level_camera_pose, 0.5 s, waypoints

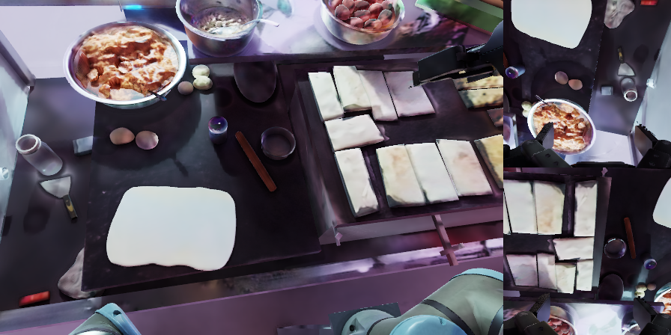R 316 343 338, -8 89 45, -98 0 -18, 88. L -417 355 320, 4 93 36, -95 15 -27, 88. Camera 1056, 7 89 45, 100 -8 0
R579586335492589545402500482088 L396589330504593536405515473088

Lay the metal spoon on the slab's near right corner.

L410621373511598515416517448088
